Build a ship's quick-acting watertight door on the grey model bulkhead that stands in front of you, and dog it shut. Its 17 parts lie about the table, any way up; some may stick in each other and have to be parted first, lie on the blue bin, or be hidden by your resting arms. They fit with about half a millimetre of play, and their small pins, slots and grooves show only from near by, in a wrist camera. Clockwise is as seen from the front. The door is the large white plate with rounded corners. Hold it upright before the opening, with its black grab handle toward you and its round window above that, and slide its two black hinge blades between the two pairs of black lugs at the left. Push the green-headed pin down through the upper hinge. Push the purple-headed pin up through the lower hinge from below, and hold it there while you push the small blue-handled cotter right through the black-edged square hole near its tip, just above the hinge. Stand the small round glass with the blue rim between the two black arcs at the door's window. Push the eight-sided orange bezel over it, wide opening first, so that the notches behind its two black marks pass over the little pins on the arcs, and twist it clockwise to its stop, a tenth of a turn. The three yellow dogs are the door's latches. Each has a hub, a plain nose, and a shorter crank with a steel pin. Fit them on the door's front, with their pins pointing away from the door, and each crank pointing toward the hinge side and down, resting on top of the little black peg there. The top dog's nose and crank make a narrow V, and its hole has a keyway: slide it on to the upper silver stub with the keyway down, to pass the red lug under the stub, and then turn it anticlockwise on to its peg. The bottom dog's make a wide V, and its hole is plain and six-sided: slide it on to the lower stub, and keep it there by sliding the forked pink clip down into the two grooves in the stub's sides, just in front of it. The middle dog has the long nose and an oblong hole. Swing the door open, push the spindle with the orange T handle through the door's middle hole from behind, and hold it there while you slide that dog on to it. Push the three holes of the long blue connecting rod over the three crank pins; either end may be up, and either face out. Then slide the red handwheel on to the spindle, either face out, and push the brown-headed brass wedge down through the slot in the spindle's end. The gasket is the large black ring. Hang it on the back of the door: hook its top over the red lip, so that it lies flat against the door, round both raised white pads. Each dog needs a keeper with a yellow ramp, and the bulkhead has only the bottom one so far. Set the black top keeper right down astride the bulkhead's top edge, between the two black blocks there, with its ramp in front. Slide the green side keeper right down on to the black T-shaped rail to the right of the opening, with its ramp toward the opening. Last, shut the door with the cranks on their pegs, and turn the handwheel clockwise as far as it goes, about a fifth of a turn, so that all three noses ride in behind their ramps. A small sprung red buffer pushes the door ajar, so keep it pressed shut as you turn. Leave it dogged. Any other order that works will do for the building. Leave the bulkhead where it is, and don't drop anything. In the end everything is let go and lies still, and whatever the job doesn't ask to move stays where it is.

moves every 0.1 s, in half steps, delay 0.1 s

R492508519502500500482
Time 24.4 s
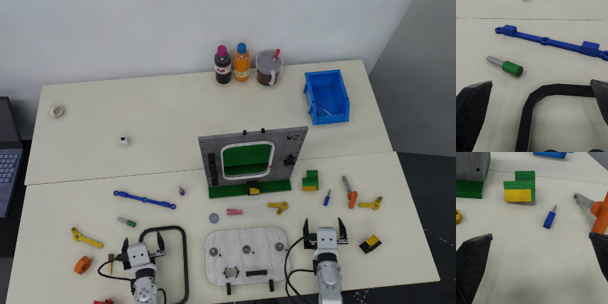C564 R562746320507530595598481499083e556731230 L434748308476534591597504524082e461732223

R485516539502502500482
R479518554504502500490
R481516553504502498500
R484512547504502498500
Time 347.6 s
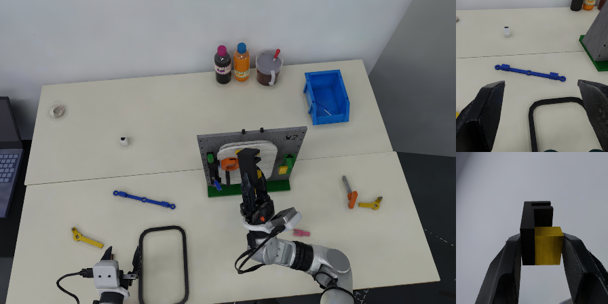C564 R508655320486428568559549564030e554707281 L434713294500534594600499500061e437708207

R522514546465500527490
R520514544467498527490
R516516542467498527490
R510520541467496527490
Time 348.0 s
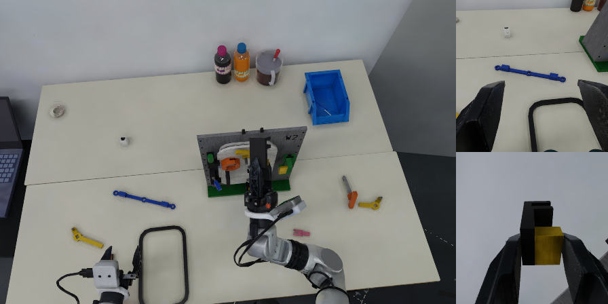C564 R512659329498444583548572550030e550708281 L434713294500533594600499500061e436708207

R511520539468494525490
R505520537468492525490 Le499488494
R501520534468490525490 Le497488494
R495520534468488525490
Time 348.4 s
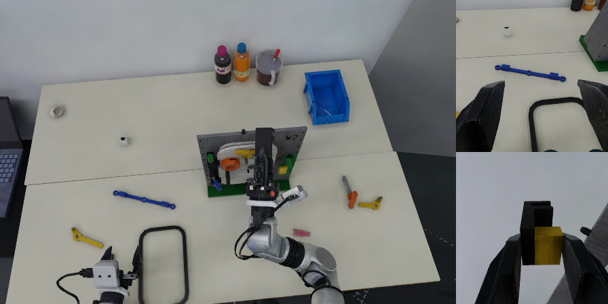C564 R515663336503463593532588534030e547708282 L434713294500534594600499500061e436707206

R493518530470488523490
R490512519481490514490
R489508513483490513490
R487506511485490511490
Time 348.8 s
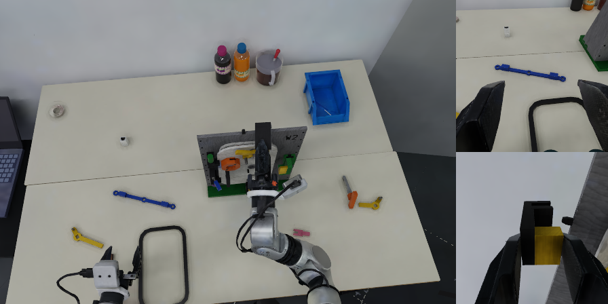C564 R515667341501482598516597517030e543706283 L434713294500534594600499500061e436706206

R483504511485488513490
R485500507489492507490
R483500507489492507490
R481498506489490507490
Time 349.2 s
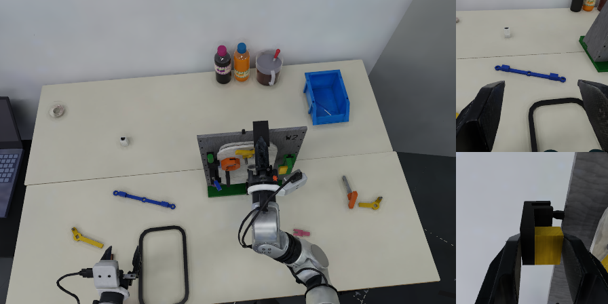C564 R513669343497491600507599509030e542705283 L434712294500533594600499500061e436706206

R479500506487486511490
R482498504491488507490
R486496501496492502490
R490492499
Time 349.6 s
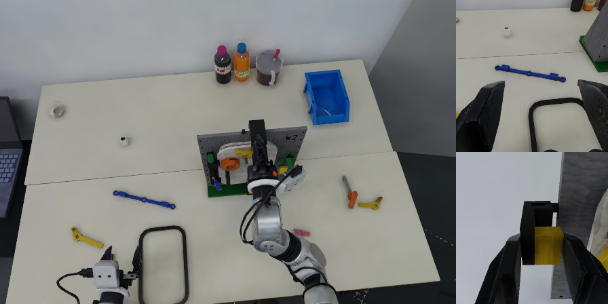C564 R512670344492500600500600500030e541704284 L434713294500533594600499500061e436706206

R490492497
R492490495504500496490
R492490495504500496490
R494494497504500496490
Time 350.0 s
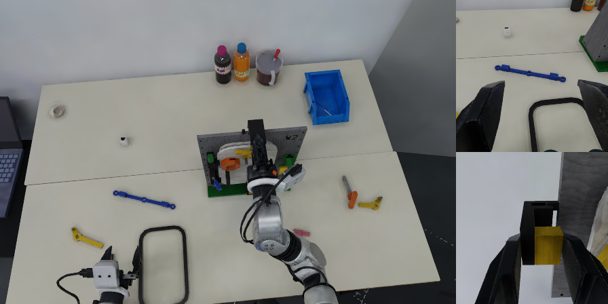C564 R511669344491500600499600500030e540704284 L434713294500533594600499500061e436706206

R494496497
R496496498
hold
hold
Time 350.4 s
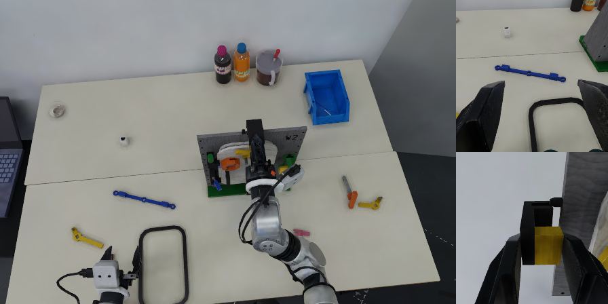C564 R510669344491499600501600501030e540704284 L434713294500533594600499500061e436706206

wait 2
R498506500
R498512500
R498514500
R500510500
R502504500
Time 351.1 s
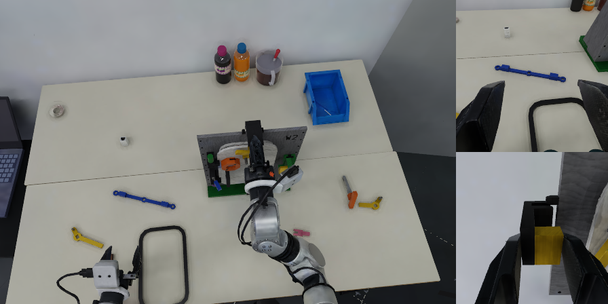C564 R510670344491499600501600501030e540705283 L434713294500533594600499500061e436706206

R502504500
R502504500
hold
hold
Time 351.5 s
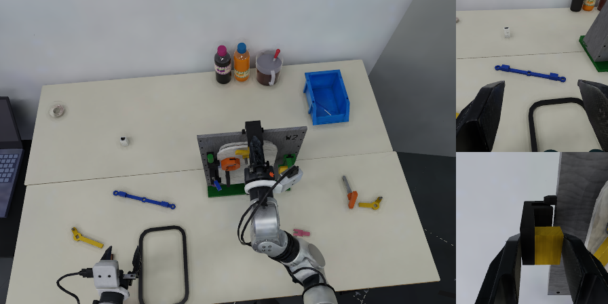C564 R510670344491499600501600501030e540705283 L434713294500533594600499500061e436706206

hold
R500506500
R500510500
R500514500
R500514500
